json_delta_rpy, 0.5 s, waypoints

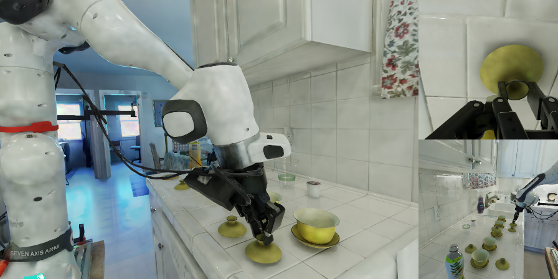R 423 -318 43, 28 1 -96, -4 100 0, 27. Camera 149 -623 280, 47 88 -9, 88 -47 -5

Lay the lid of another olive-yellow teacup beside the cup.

{"arm": {"position": {"x": 5.0, "y": -5.3, "z": -10.7}, "rotation": {"roll": -0.1, "pitch": -0.7, "yaw": -0.4}, "grip": 0.00}}
